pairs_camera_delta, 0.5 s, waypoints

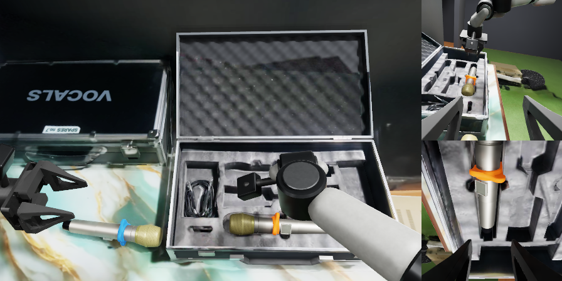R 177 125 676, 23 55 80, 3 -83 56, 39. L -233 99 573, 100 6 -4, -7 71 -70, 61. Camera 785, -4 -56 -83

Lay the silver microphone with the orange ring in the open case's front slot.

R: position x=-1 y=+3 z=-2 rotation rx=-0.6 ry=-0.4 rz=+0.6 grip=+1 | L: position x=+0 y=+0 z=+0 grip=+1
